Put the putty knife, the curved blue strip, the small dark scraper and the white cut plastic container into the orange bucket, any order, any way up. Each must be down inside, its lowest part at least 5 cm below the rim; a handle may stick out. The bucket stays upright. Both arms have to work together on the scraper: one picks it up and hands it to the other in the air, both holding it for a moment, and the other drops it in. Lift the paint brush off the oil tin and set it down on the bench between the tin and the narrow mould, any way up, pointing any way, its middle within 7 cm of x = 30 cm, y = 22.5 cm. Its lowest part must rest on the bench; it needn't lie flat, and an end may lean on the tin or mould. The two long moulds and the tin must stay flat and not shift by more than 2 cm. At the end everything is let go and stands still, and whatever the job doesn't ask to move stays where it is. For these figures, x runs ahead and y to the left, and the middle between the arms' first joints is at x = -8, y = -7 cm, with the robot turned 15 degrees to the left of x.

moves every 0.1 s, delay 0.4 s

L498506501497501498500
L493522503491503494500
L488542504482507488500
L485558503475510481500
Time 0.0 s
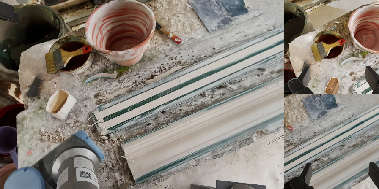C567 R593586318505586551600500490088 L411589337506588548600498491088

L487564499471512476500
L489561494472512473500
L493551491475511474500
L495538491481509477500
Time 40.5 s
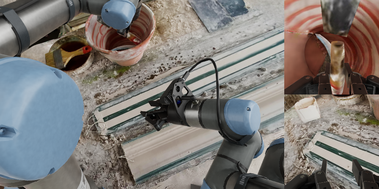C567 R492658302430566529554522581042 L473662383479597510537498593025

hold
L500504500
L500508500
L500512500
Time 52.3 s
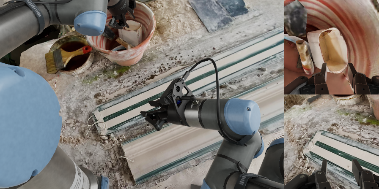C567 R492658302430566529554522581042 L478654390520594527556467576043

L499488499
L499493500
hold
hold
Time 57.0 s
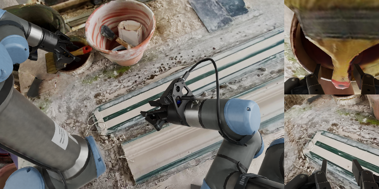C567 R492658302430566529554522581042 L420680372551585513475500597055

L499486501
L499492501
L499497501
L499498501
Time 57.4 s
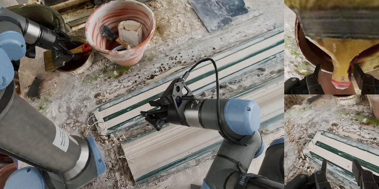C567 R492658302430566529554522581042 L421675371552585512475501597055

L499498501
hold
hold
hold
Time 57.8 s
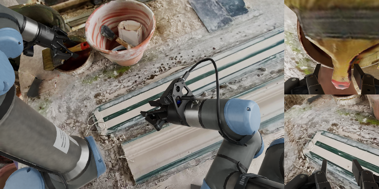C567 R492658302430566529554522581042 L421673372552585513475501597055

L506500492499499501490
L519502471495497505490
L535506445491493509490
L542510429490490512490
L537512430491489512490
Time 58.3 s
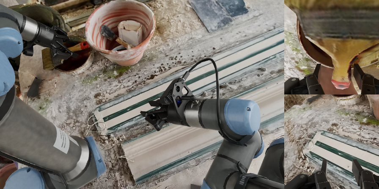C567 R492658302430566529554522581042 L420673372551585513475501597055

L525510449494492509490
L511505475497496504490
L503502493
hold
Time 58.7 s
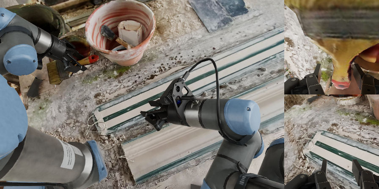C567 R492658302430566529554522581042 L432675353541591508466506594055

hold
hold
L516503501500499497490
L548507501501496491490
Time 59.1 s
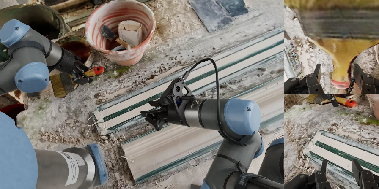C567 R492658302430566529554522581042 L436676343535593507461508592055

L578510499500495485490
L573509495500495486490
L540504496499498492490
L511502497
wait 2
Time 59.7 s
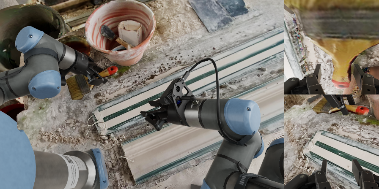C567 R492658302430566529554522581042 L450678343543590509458511590055

hold
L501506502
L501511505
L502515506
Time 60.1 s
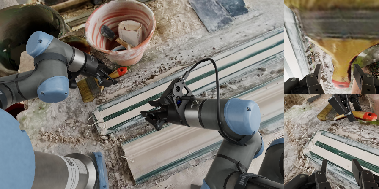C567 R492658302430566529554522581042 L460679342549587509457514589055

L503515506
L503514505
L503513505
L502510504
L502508503
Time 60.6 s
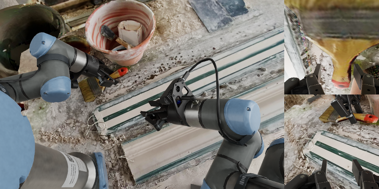C567 R492658302430566529554522581042 L460683344549587509457514589055

L501506503
L501504502500500500516
L501502502500500500516
L501500501500500500516
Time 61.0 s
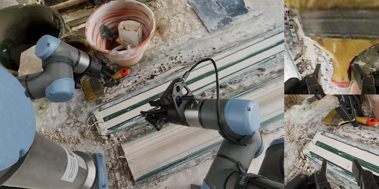C567 R492658302430566529554522581042 L461688345549587509457515589055

L501500501500500500513
L500495498
L499489496
L498484495
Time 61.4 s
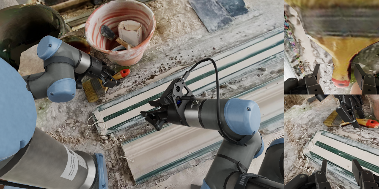C567 R492658302430566529554522581042 L461689346549587509457515589064

L497484494
L497485494
L498488495
L499494497
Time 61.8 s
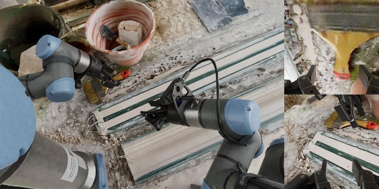C567 R492658302430566529554522581042 L461688345549587509457515589071

hold
hold
hold
hold
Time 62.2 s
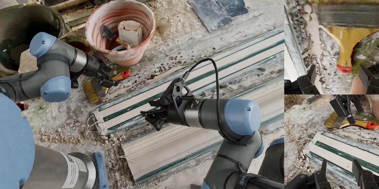C567 R492658302430566529554522581042 L460682343549587509457515589071

L496496498
L488487493
L478475486
L472468479
L472466475
L478472475
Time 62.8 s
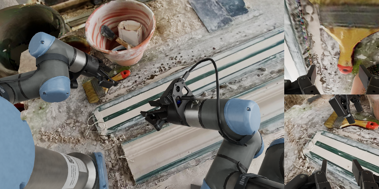C567 R492658302430566529554522581042 L459681343549587509457515589071

L486481482
L494492491
L499498498
hold
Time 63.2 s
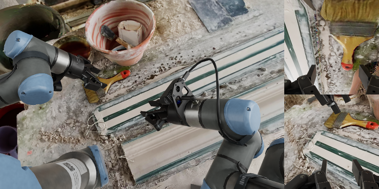C567 R492658302430566529554522581042 L450670335549587509457515589071

hold
hold
hold
hold
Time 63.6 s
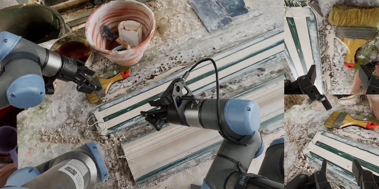C567 R492658302430566529554522581042 L448667332549587509457515589071

hold
hold
hold
hold
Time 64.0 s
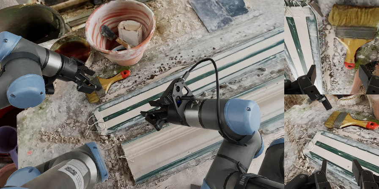C567 R492658302430566529554522581042 L448667332549587509457515589071

hold
hold
hold
hold
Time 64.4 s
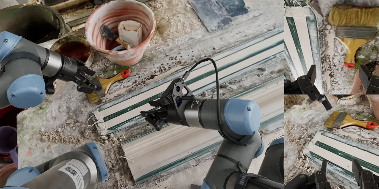C567 R492658302430566529554522581042 L448667332549587509457515589071

done
